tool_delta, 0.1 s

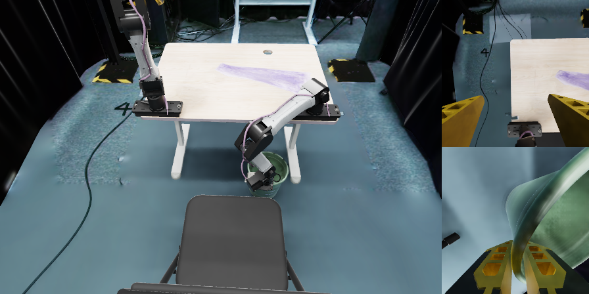R 205 1181 771, 8 95 31, 20 -32 93, 13. L -301 429 1137, 4 88 47, 100 -1 -5, 94. Camera 1383, -2 75 66, 100 2 0

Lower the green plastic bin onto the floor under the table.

R490510513497496499487 L500500500
